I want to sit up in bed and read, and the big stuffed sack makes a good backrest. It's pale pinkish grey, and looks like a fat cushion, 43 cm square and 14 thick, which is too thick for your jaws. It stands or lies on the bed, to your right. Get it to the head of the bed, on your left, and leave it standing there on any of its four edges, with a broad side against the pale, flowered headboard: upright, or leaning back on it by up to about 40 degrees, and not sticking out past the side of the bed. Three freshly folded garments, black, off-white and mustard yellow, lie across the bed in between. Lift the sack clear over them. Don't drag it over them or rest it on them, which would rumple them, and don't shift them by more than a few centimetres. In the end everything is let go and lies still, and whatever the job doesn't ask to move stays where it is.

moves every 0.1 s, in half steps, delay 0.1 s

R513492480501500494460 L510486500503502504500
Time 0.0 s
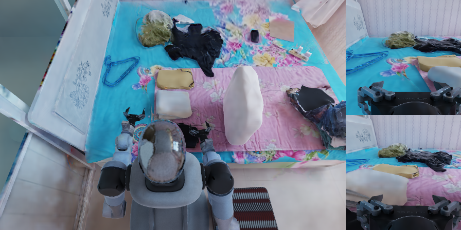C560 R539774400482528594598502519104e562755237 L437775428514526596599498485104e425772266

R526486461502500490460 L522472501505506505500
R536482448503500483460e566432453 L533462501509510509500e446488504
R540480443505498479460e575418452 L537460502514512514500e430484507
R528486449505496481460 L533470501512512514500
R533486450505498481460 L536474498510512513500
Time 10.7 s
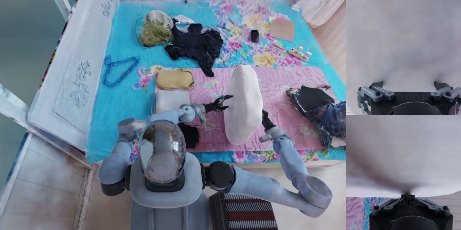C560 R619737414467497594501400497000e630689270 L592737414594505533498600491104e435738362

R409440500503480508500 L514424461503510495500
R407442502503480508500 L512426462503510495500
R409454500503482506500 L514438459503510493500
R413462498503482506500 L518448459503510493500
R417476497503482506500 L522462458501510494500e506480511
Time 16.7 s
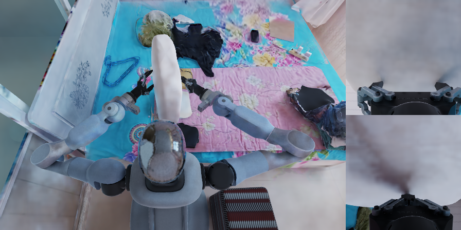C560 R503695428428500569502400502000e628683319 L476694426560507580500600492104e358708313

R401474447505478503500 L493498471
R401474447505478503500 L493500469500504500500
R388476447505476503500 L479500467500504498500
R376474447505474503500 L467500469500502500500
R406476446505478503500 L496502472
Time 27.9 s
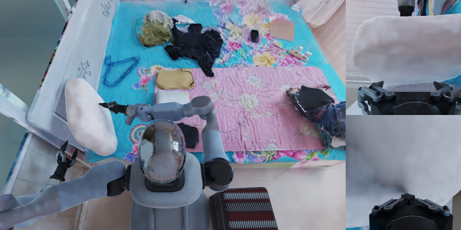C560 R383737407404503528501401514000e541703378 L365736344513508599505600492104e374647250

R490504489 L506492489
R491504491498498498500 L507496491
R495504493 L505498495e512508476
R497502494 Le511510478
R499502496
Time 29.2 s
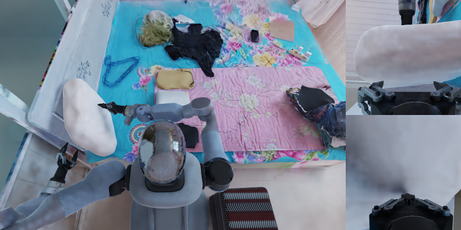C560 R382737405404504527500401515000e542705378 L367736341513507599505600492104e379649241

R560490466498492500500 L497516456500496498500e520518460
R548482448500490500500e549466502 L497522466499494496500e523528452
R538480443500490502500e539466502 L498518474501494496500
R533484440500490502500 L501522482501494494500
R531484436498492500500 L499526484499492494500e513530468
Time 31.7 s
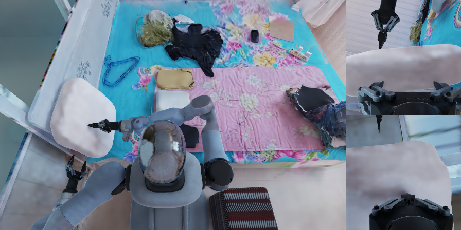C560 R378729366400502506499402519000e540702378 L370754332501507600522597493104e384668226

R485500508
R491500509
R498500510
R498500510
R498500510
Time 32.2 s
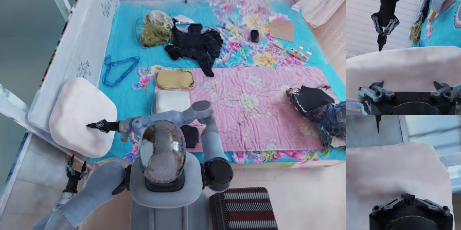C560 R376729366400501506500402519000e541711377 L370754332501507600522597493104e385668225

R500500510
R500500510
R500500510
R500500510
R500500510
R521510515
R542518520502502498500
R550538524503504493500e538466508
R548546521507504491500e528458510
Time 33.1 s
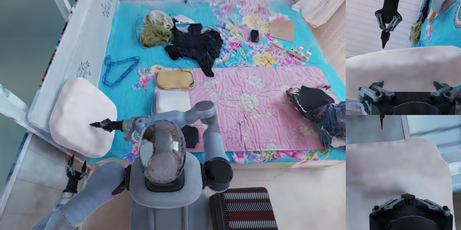C560 R382732369400502507499402519000e545711377 L370754332501507600522597493104e385668225

R535538519507504493500
R530542526505506493500
R530550526505504491500e512482502
R533556529505506491500e510480502
R528556534507506491500 L498500502
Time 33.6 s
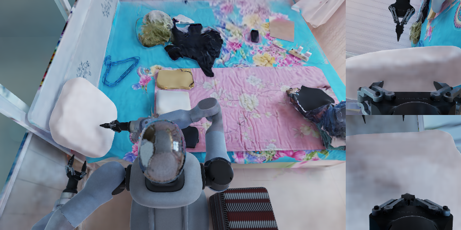C560 R390744373401509510493401515000e550706378 L370754332501507600522597493104e385668225

R526562536507506491500 L499500504
R524558539505506491500 L499500506
R520564537504506489500 L500500512
R516566536506506489500 L501500516
R513560532507506491500 L501498516
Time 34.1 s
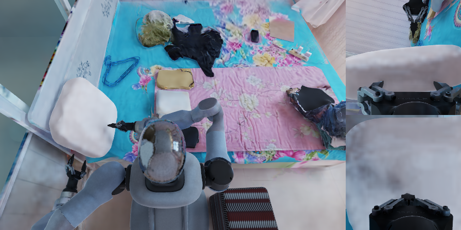C560 R396759380402517515485402511000e551706378 L369755334501508600522597492104e385669225

R503558530506508489500e476498502 L499498522
R493560531508510487500e462498502 L500498528
R475542522507506491500 L502498528
R467524519503504495500 L501498522
R478510518 L501498530
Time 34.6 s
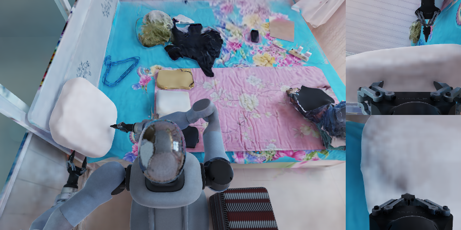C560 R393772385405524521477403507000e544707378 L369755339501508600522597492104e382670226

R495502521 L502498538
R502500538 L503496548
R500500551 L506498554
R501498557 L508498553
R500498551 L509498545
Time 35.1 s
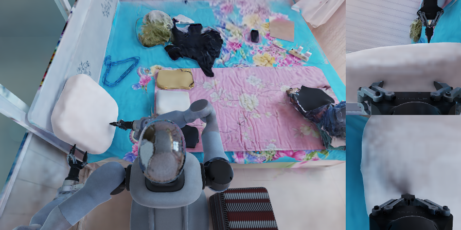C560 R391773392405525521476403507000e542708377 L368755348500508600522597492104e379673229

R500496540 L506498536e477506522
R499496535 L505498530e481504521
R500496528 L506498523
R500496526 L505498519
R500496524 L505498519
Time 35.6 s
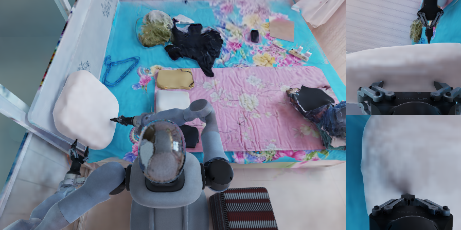C560 R391773399405525521476403507000e541708377 L368755355500508600522597492104e375674233

R499496520 L505498517
R499496520 L505498517
R499496520 L505498517
R501498516 L504498514
R499498508 L505498507
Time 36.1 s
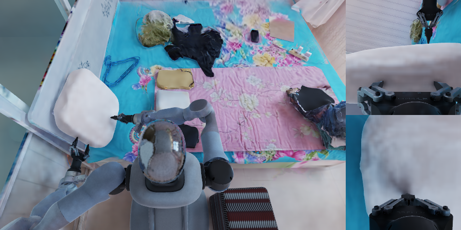C560 R391773402405525521476403507000e541708377 L368755358500508600522597492104e374675234

R501500504 L505498505
L505498505
R501498504 L505498505
R501498504 L505498505
R501498504 L505498503
L503498504
hold
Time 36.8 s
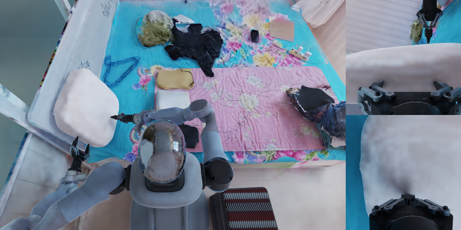C560 R391773403405525521476403507000e541708377 L368755359500508600522597492104e374676234

hold
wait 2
R528490496500500500540 L501500482
R555482489500500500540 L502498461
R551482490502500500540 L498502460
R546478481500498500540 L495504458
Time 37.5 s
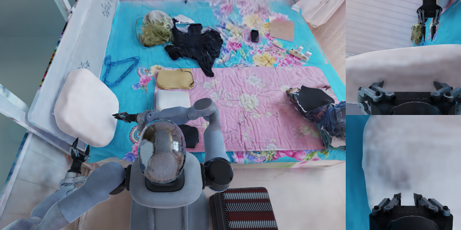C560 R398771403406525523476403507033e547705378 L369754356501507600522597493104e375674233

R553470477500498500540 L498502452
R564466484500500500528 L495504444
R538476484500498500513 L494506462
R534472483 L494504464e506482499
R544464485 L497500458e508478499
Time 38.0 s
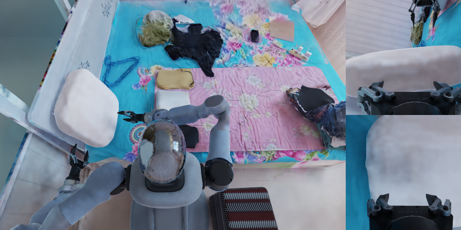C560 R410764400406524522476403506079e560699378 L370753347501506600522597493104e379671229

R549464490 L497504452
R536472486 L496504460
R526476486 L497502468
R523478490 L496502472
R519482493 L496502476
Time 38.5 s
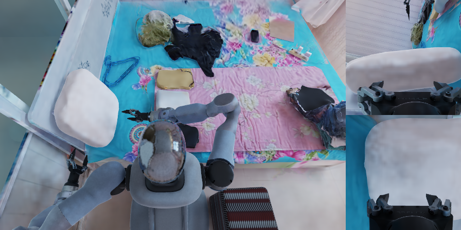C560 R419757398406524522476403506079e570693376 L371752340502507600522597493104e381667228

R515486494 L495502479
R511488494 L495502481
R511490494 L495504483
R511490494 L495504483
R511490494 L495502483
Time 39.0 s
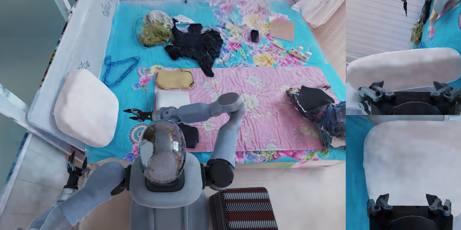C560 R422753397406524522476403506079e573690375 L371752337501507600522597493104e382666228

R509490494 L495502483
R506496497 L496504486
L494504491
L494504491
L494504491
L494502491
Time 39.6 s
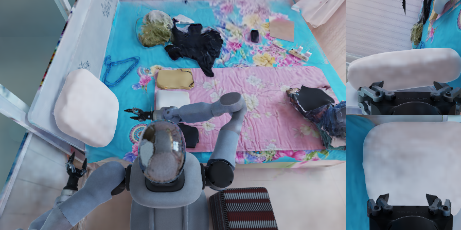C560 R424752397405524522476403506079e575688374 L371752335501507600522597493104e383666227

L497502494
hold
hold
hold
hold
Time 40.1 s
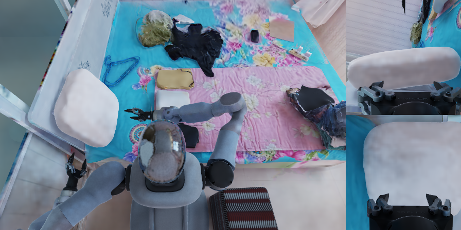C560 R424752397405524522476403506079e575688374 L370752334501507600522597493104e383665227

hold
hold
hold
hold
hold
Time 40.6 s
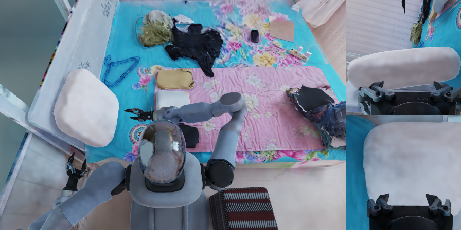C560 R424752397405525522476403506079e575688374 L370752334501507600522597493104e383665227

hold
hold
hold
hold
hold
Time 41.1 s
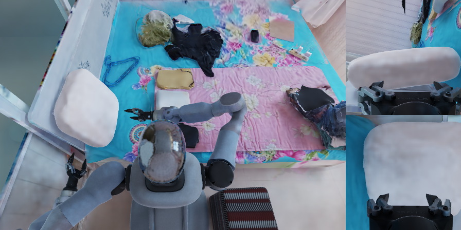C560 R424752397405525522476403506079e575688374 L370752334501507600522597493104e383665227

done
